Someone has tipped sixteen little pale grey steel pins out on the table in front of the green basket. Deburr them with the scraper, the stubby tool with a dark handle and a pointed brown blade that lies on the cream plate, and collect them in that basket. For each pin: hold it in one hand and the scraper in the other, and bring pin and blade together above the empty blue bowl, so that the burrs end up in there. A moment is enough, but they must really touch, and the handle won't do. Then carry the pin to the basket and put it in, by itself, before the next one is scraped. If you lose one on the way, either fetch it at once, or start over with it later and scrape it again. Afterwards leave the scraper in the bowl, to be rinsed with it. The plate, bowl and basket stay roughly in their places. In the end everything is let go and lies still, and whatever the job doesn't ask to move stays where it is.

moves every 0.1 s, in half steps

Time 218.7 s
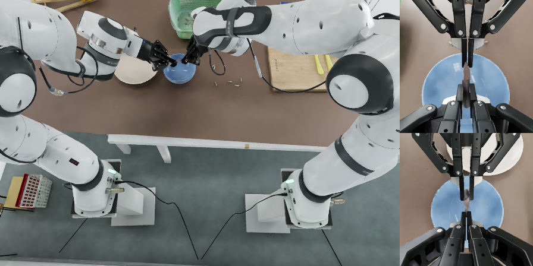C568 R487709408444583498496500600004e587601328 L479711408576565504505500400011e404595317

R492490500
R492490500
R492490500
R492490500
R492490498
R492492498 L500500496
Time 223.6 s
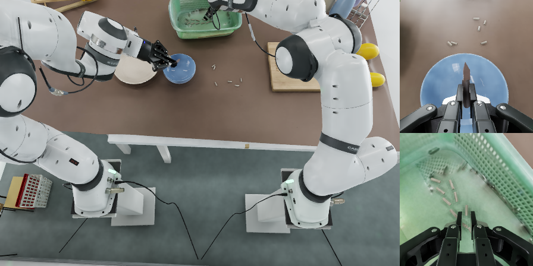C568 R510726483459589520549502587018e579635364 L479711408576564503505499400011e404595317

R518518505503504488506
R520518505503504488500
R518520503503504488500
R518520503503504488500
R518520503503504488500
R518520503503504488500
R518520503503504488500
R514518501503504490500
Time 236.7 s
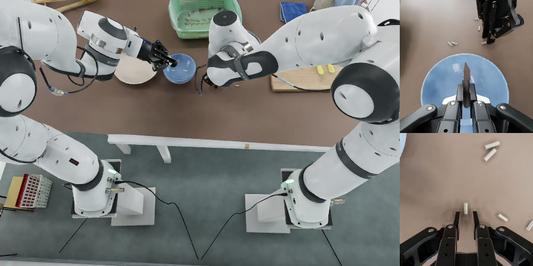C568 R522729395500600500589500545021e588599322 L479711408576564504505500400011e404595317

R496516504
R496514504
R494514506
R494512506
R494512506
R492512506
R492512506
R492512504
R492512506
R494512506
R494512506
R494512506
R492512506
R492512506
R494512504
R494510504
R494510504
R494510504
R494510504
R494510504
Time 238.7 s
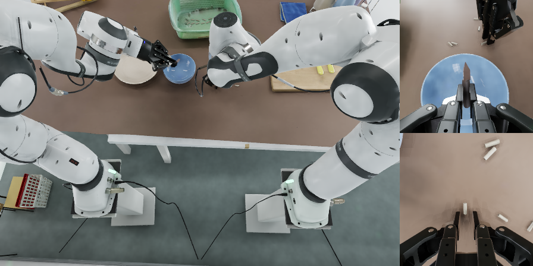C568 R522730395500600501589500545021e588599322 L479711408576564504505500400011e404595317

R494510504
R494506504
R494502506
R494502504
R494502504
R494502504
R494502504498500500486
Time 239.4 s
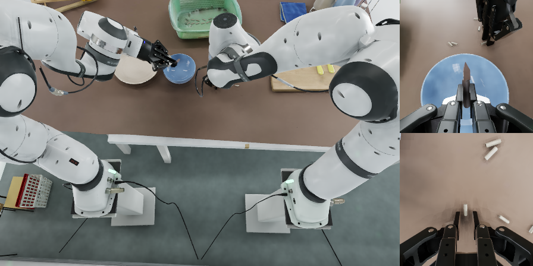C568 R522731395500600501589500545020e587599323 L479711408576564504505500400011e404595317

R494502504498500500486
R496502504498500500480
R498502502498502498493
R498502502498502498494
R498500502
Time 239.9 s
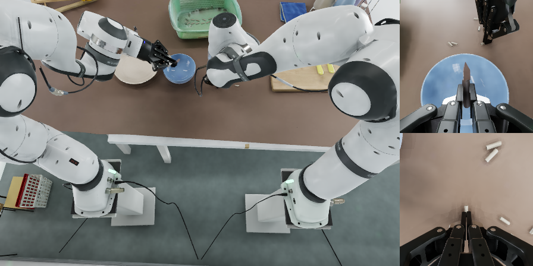C568 R521731396500600501589500545004e587599323 L479711408576564504505500400011e404595317

R500494502
R500488502
R496470502498484506497
R494452504499470514497
R484440509499458520497
R481432515499454526497
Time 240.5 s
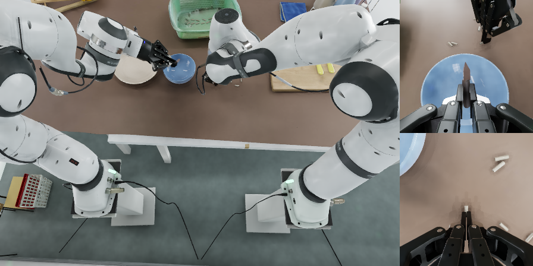C568 R519729397496600500584503555004e588599323 L479711408576564504505500400011e404595317

R477430517503454528497
R473434517504452530497
R467438518506452530497
R465440518508452530497
R459444520510452530497
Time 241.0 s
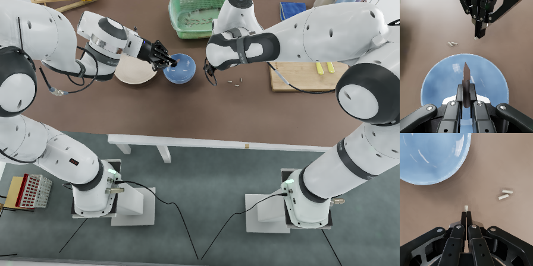C568 R513719403478598500560514579004e590598321 L479711408576564504505500400011e404595317

R457448520510452530497
R453454520512454529497
R449460523514454529497
R443470521516454529497
R437478521516454529497
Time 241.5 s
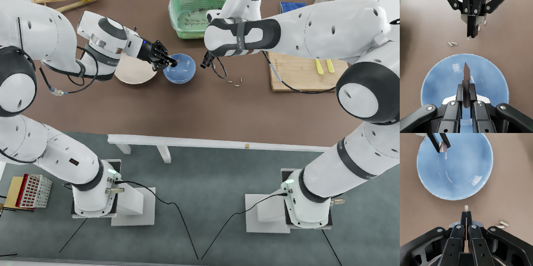C568 R505712407463593500532513594004e590598322 L479711408576564504505500400011e404595317

R433484517518454529497
R431486514518456531497
R446488511511468523497
R452488506511472521497
R454486504513474521497
